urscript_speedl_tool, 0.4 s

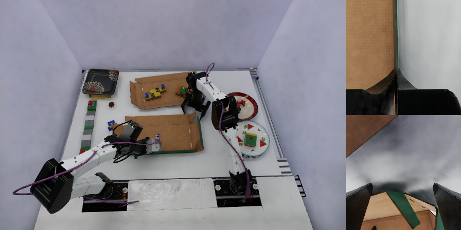R 120 939 560, 0 99 -14, 90 -7 -43, 92. L -115 908 326, 62 78 11, 5 10 -99, 2. Camera 953, 0 86 51, 100 -1 0

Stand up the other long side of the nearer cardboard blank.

speedl(in_tool([-0.031, 0.016, -0.046, 0.03, 0.00, -0.09]), a=5) # right
rq_move(1) # right
speedl(in_tool([0.000, 0.000, 0.000, 0.00, 0.00, 0.00]), a=5) # left
rq_move(255) # left
